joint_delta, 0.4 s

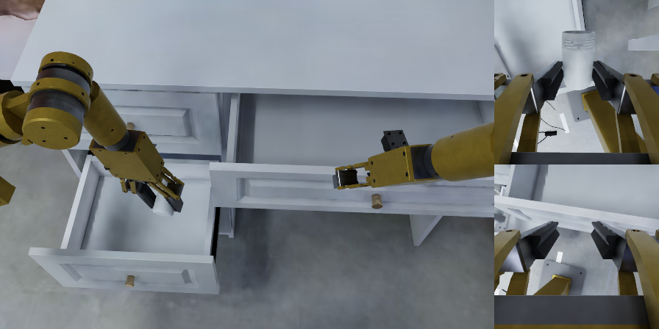R joints 13 67 28 -106 85 111 84, 388 -172 22, 41 20 -89, 21 -97 -12, 47. L joints 7 74 -24 -90 -81 102 -76, 416 163 -142, 4 -18 -98, -19 -97 17, 40. Camera 9 -16 649, 54 3 -84, 5 -100 0

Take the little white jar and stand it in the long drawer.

R373416616651598342305519 L424508458453439537719460
